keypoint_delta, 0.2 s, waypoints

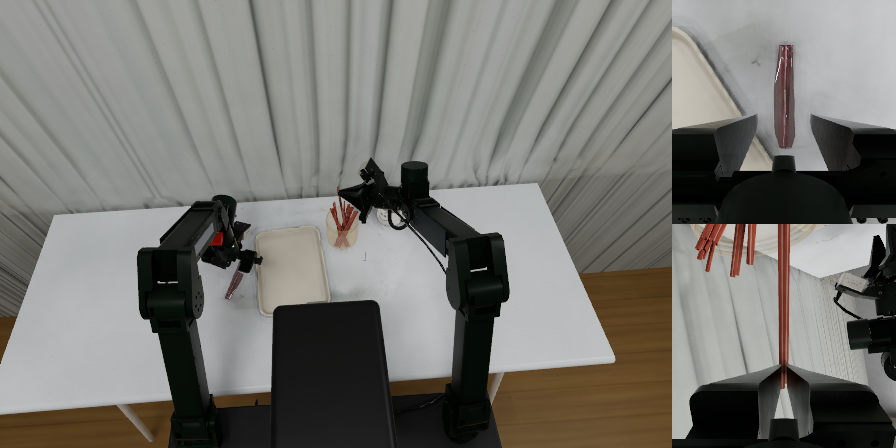R 13 808 623, -93 22 29, -33 -19 -92, 5. L -271 962 496, 0 100 -1, -96 0 27, 54. Camera 1011, 0 83 55, 100 1 0

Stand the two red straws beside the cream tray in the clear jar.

R502549498499499495502501504 L500500500496500501504500498
